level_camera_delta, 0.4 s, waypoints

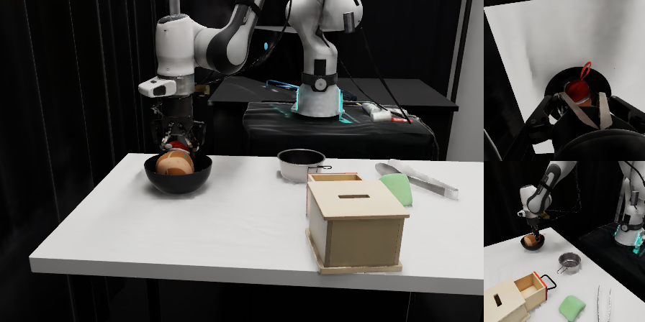R -161 398 1101, 0 100 0, 98 0 -18, 60. Camera 472, 0 35 94, 100 0 0

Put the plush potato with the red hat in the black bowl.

R500501500500500500468
